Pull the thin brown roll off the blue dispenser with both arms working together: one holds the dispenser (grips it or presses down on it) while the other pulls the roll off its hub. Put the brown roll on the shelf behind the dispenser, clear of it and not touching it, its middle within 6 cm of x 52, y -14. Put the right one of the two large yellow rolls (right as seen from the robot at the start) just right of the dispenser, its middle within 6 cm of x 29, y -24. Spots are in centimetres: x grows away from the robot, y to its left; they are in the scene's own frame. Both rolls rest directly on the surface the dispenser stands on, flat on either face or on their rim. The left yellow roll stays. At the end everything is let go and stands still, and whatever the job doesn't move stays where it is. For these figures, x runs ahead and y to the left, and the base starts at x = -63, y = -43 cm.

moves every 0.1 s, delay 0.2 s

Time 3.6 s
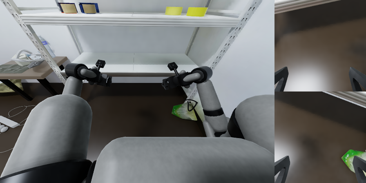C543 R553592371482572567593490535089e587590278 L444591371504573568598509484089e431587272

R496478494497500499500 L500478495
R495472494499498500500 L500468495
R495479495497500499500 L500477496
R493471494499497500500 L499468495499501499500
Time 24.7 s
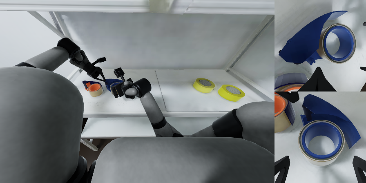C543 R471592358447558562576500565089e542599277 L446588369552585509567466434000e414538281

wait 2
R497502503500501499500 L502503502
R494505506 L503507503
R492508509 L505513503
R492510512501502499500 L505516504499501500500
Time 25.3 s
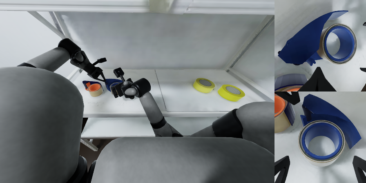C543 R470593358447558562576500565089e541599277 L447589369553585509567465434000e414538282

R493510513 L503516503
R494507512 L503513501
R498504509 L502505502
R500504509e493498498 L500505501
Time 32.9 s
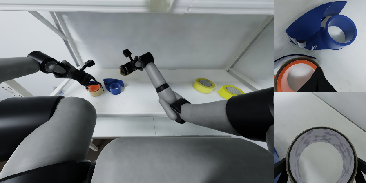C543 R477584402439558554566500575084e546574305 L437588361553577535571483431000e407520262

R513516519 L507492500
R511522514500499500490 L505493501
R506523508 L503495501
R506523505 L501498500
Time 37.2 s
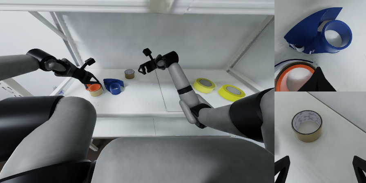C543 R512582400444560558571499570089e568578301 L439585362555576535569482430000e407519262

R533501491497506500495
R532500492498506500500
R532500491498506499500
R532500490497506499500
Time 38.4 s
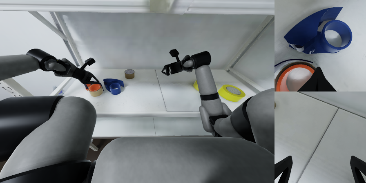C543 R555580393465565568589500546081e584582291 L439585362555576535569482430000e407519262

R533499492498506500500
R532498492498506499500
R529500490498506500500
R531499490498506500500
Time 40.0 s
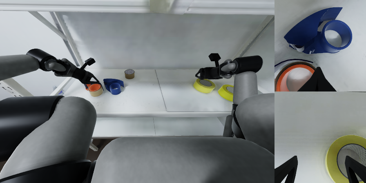C543 R609580378498568573600500503067e598582276 L439585362555576535569482430000e407519262

R530503486498508500500
R531502486498509501494
R532502485498509501494
R530503485499509500500
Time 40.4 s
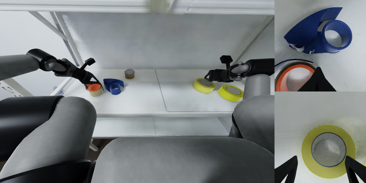C543 R623581372507569572599500490066e600582273 L439585362555576535569482430000e407519262

R530503485499508500500
R532503486498508501500
R531502487498508501500
R529500488500506500495
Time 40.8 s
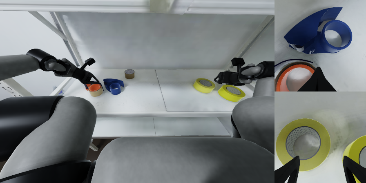C543 R636582367516570570597500477061e601582271 L439585362555576535569482430000e407519262

R530501488500505500495
R525502489499504500500
R523502490
R527502490
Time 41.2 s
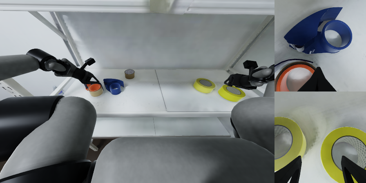C543 R649584361523571567595500468056e603580269 L439585362555576535569482430000e407519261

R533504486
R526505488e515486483
R516502493e511488487
R515501493
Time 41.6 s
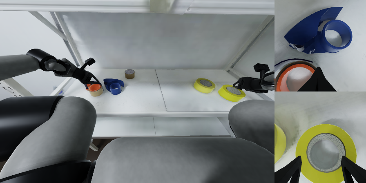C543 R660585357523571567594500467056e608577264 L439585362555576535569482430000e407519262

R515500494
R513501495
R510500496
R506499498
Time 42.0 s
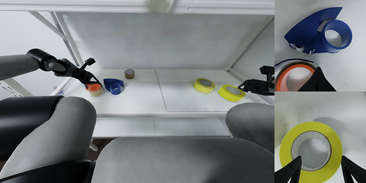C543 R667587354524571566594500467056e611574260 L439585362555576535569482430000e407519262

R505498498
R505499498
R507499498
R507499498
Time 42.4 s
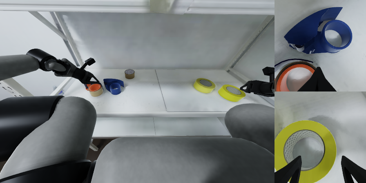C543 R669588353523571566594500467056e612573259 L439585362555576535569482430000e407519262

R506499498e505492495
R503498499e504493496
R502498499
R501497500
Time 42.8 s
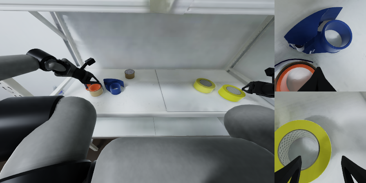C543 R672588352523571567595500468056e613572258 L439585362555576535569482430000e407519262

R501497500
R501497500
R501498500
R500498500
R500498500
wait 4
R502503505500501500500
R503507510
R503513514
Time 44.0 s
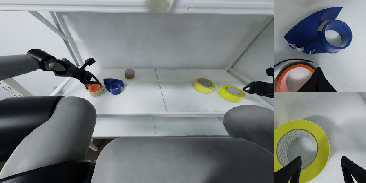C543 R673588352523571566594500467056e613571258 L439585362555576535569482430000e407519262

R503513515502500500500
R503516512
R501518510
R500517509
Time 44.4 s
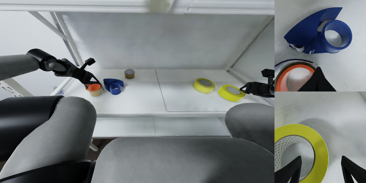C543 R675593356524570567594500467056e613571261 L439585362555576535569482430000e407519262

R501514508
R500511506
R499510505
R499506504500500500460
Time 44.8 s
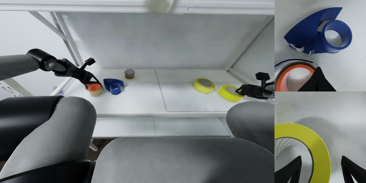C543 R676599359524570567594500466056e612571263 L439585362555576535569482430000e407519262

R498504502499500501460
R498504500499501501474
R498504501499500501486
R498504501499500500486
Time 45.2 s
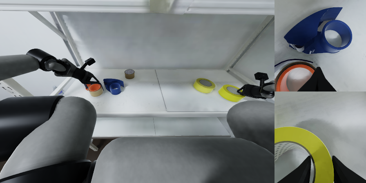C543 R676599360524569568594500466029e612571263 L439585362555576535569482430000e407519262

R497505500499500501486
R497503500
R497502501
R497495501
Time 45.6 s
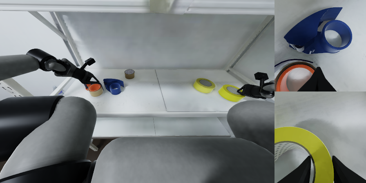C543 R676599360524569568594500466029e612571264 L439585362555576535569482430000e407519261

R498489500
R499473500
R500456500
R502450501
R505441506504499497490
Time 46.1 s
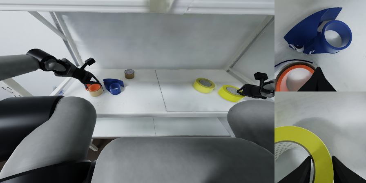C543 R675599359523573565594501465029e612570264 L439585362555576535569482430000e407519262

R503454507504499497490
R501472505503499498490
R500485502
R501487502
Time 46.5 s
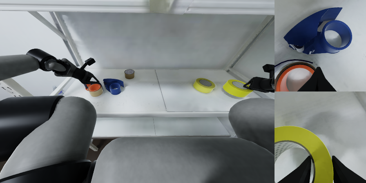C543 R676587359524572565594501465029e615565265 L439585362555576535569482430000e407519262

R501486502
R501486502
R501487502
R501490502
R500493501
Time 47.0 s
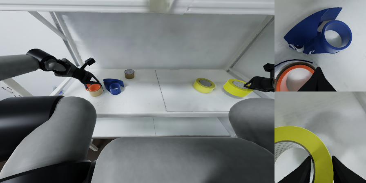C543 R676586359523572565594501465029e615564265 L439585362555576535569482430000e407519262

R500495501
R500497500
R500499500
hold
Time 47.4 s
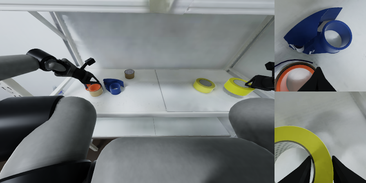C543 R676584360524571566594500466029e615564265 L439585362555576535569482430000e407519262

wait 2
R490499502500497500490
R479498504500494500490
R469499507500492500490
R466501506500491500490
R471502505500493501490
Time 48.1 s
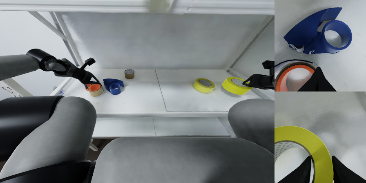C543 R670582361520571568596500471029e615565264 L439585362555576535569482430000e407519262

R472503504499493501490
R468503505499492501490
R465502507500491501490
R467501507500491500490
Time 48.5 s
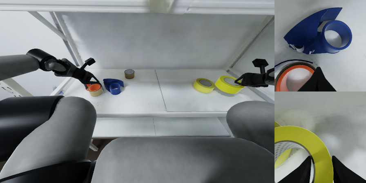C543 R657581364513571569598500483029e614567262 L439585362555576535569482430000e407519262

R466503506499491501490
R465503506499491501490
R465504507499491501490
R463505507499490501490e502497497
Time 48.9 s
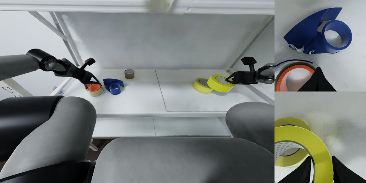C543 R644580367504570571600499496029e614568261 L439585362555576535569482430000e407519262

R464504506499491501490e502496497
R467502506499491499490
R468500508500491499490
R468498509501491500490
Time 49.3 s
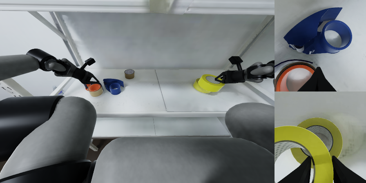C543 R629581369492571570600501509029e615568261 L439585362555576535569482430000e407519262

R466496509501491500490
R464497509501490500490
R465496509501490500490
R465497509501490500490
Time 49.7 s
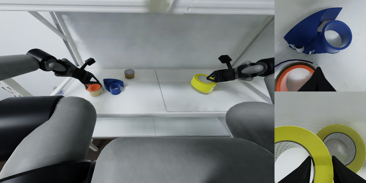C543 R616580372484571569598501522029e615567263 L439585362555576535569482430000e407519262

R464497508501490500490
R467496507501491500490
R467497506501492500490e502490506
R464498505500491501490e502490506
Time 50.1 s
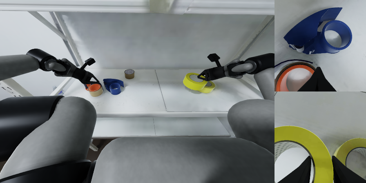C543 R601580374475571566594500535029e615565265 L439585362555576535569482430000e407519262

R475497503501494500490
R476498502501495500490
R470501500501493500490
R463502499501492500490
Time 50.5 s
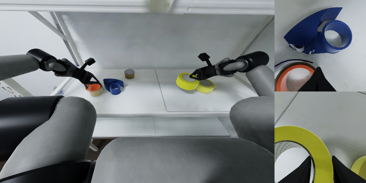C543 R589580375468571562589501545029e615563268 L439585362555576535569482430000e407519262

R464502499501492500490
R465501499501493500490e499496506
R465499500502493500490e499495507
R464499499502492501490
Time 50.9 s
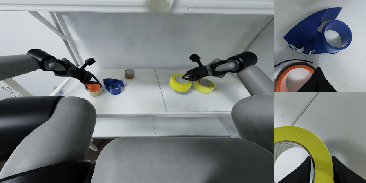C543 R576581374461572558584501554029e614562270 L439585362555576535569482430000e407519262

R466500499502492501490
R465500500501493500490
R464500500501493500490
R463498499502492501490
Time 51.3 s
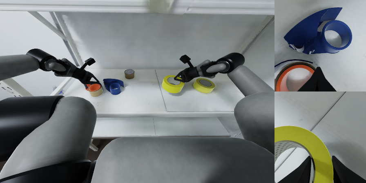C543 R562582372455571553577501564029e614561273 L439585362555576535569482430000e407519262

R465499499502492501490
R464499499502492501490e493496514
R461499499501492501490e492495515
R463498500501493500490
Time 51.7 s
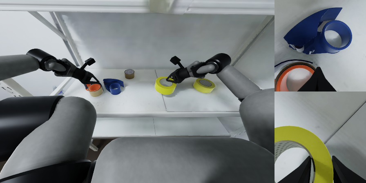C543 R548584371450572548570501572029e611561278 L439585362555576535569482430000e407519262

R465497502502493501490
R465499501502493501490
R463500500501492501490
R461501498501492501490
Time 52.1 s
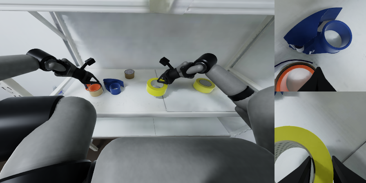C543 R534584369445572543561500579029e607560283 L439585362555576535569482430000e407519262

R463501499501493502490
R470507500501494502490
R475513500501495501490
R482518499
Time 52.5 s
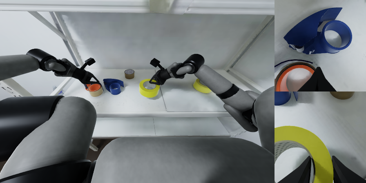C543 R521586368440571537553500585029e602561288 L439585362555576535569482430000e407519262

R487517499
R491516500
R493514500
R494512500e499501500
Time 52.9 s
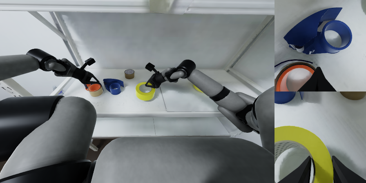C543 R515593367439571535550500587029e600563289 L439585362555576535569482430000e407519262

R494510499e499500500
R496508500
R496505501
R497507500
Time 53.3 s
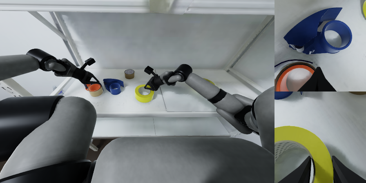C543 R514598367439571534549501587029e600564289 L439585362555576535569482430000e407519262

R498509500
R498510500
R498507500
R498504499
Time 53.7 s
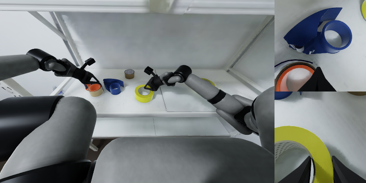C543 R514599368438570535550500587029e599565289 L439585362555576535569482430000e407519262

R498504499
R497504499
R498504499
R499503499
R499502500
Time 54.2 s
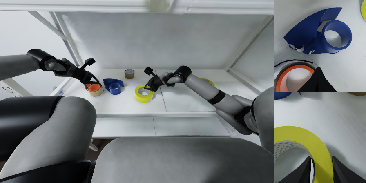C543 R514599368438570536549499587029e599565289 L439585362555576535569482430000e407519262

R500502500
R500502499
R501502499
R501502499
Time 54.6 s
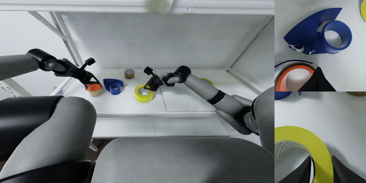C543 R513599368438570536549499587029e599565289 L439585362555576535569482430000e407519262

R501502499
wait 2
R501502499
hold
R501501499499500500524
R501499499499500500524
R502492498499500500519
R504484498
R509476496
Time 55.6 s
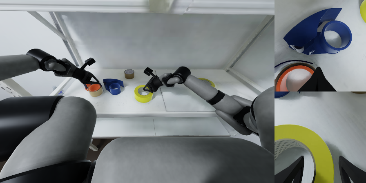C543 R514600368438570535550500587050e599565289 L439585362555576535569482430000e407519262

R513467495
R518463494
R519462491
R518467492
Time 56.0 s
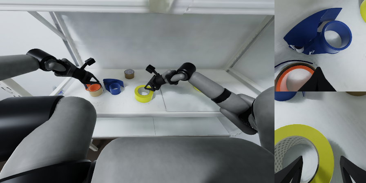C543 R516593365438570534550502587052e602562288 L439585362555576535569482430000e407519262

R515473492
R508484494e510482495
R504491497e506486498
R500493499
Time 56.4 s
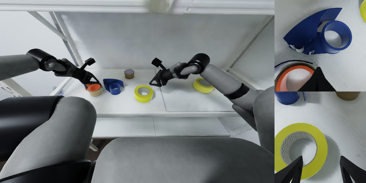C543 R523583363438570535550501586052e607557285 L439585362555576535569482430000e407519262

R500494499
R500494499
R500494499
R500494500
R499496500
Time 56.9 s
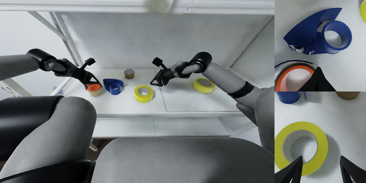C543 R523582362439571535550501587052e608555285 L439585362555576535569482430000e407519262

R499498499
R500498499
hold
hold
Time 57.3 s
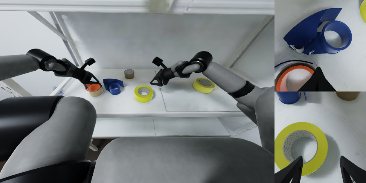C543 R523581362438571535550501587052e608554285 L439585362555576535569482430000e407519262

hold
hold
hold
hold
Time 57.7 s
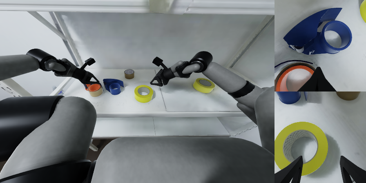C543 R523581362438571535550501587052e608554285 L439585362555576535569482430000e407519262

hold
hold
hold
hold
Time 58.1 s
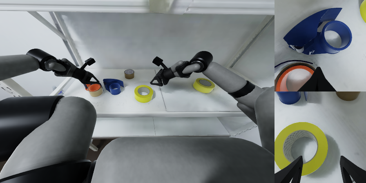C543 R523581362438571535550501587052e608554285 L439585362555576535569482430000e407519262

hold
hold
hold
hold
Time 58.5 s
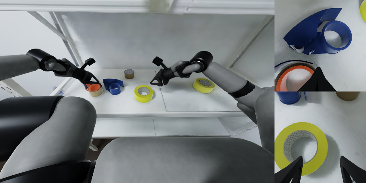C543 R523581362438571535550501587052e608554285 L439585362555576535569482430000e407519262

done
